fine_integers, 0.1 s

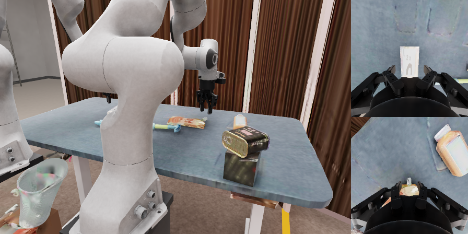R 652 -246 68, -1 0 -100, -53 -85 0, 48. L 511 191 91, -2 1 -100, 23 -97 -1, 85. Camera -355 -527 393, 86 38 -33, 41 -91 0
65177,-24631,6769,30169,-8660,-78,4819,51120,19083,9142,-31128,-3593,265,8480

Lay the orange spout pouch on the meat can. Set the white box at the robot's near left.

65013,-24459,4286,30178,-8658,-18,4817,50845,19195,7021,-31166,-3603,167,8500
